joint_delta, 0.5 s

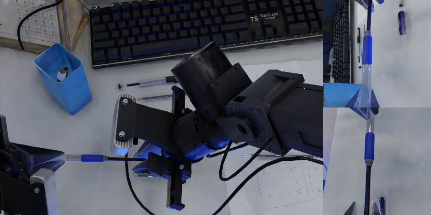R joints 41 107 72 -18 -29 -37, 285 67 91, 1 70 -71, 100 -4 -2, 16. L joints -2 70 21 9 41 93, 288 189 98, 56 -68 -47, -62 2 -78, 9. Camera -5 0 715, 52 5 -85, 1 -100 -6

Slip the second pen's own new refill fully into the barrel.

R460466430569443481498 L500500500500500500491
